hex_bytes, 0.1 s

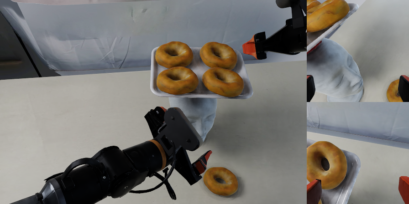R 270 355 451, -28 69 66, 94 4 35, 99. L 84 451 257, 67 43 60, 55 26 -79, 99. Camera 727, 0 79 61, 100 0 0

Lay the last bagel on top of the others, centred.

7CC8387FC7E98058330007B985B8417D8821816000
